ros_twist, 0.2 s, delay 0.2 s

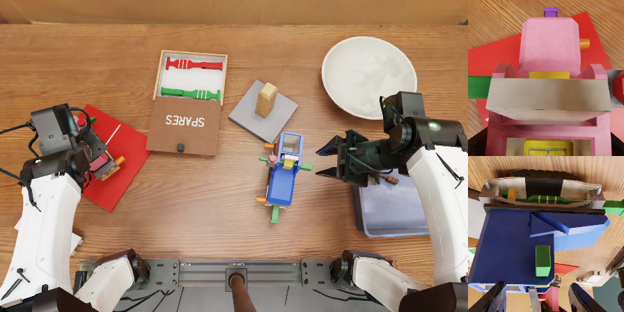R 237 -176 188, 10 58 -81, -99 17 -1, 44. L 288 380 148, 43 38 -82, 66 -75 0, 54. Camera 55 23 816, 30 -1 -95, 0 -100 1

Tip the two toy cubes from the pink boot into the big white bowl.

right_twist: {linear: {x: 0.000, y: 0.000, z: 0.000}, angular: {x: 0.00, y: 0.00, z: 0.00}}
right_gripper: {position: 0.044}
left_twist: {linear: {x: -0.012, y: -0.004, z: 0.010}, angular: {x: -0.04, y: 0.08, z: 0.00}}
left_gripper: {position: 0.013}
